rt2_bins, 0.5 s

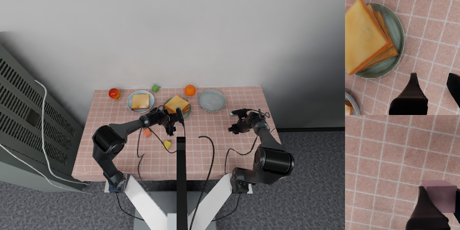R 254 -326 79, 25 6 -97, 22 -98 0, 31. L 287 29 83, 27 -26 -93, -95 -21 -22, 46. Camera -194 10 976, 52 2 -85, 0 -100 -2

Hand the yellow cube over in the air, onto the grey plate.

0 128 128 128 128 128 128 186 100 137 127 137 163 194 125
